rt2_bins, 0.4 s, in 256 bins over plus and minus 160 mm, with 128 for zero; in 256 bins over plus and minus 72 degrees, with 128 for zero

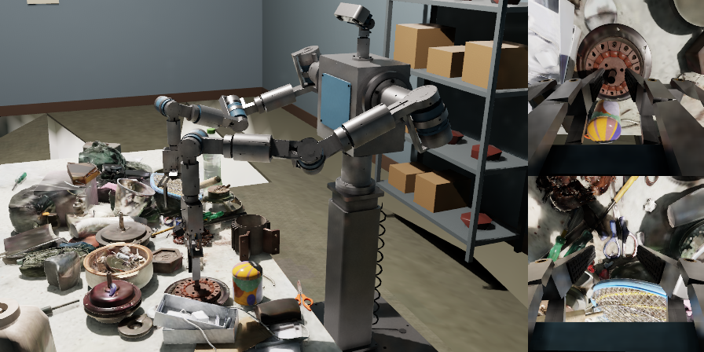R 564 -294 72, 1 -1 -100, 92 -38 1, 69. L 630 249 99, 0 0 -100, 1 -100 0, 35. Camera 941 1680 909, -32 -88 -34, -94 34 0

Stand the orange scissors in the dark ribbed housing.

0 128 128 128 128 128 128 65 127 126 156 128 128 127 157
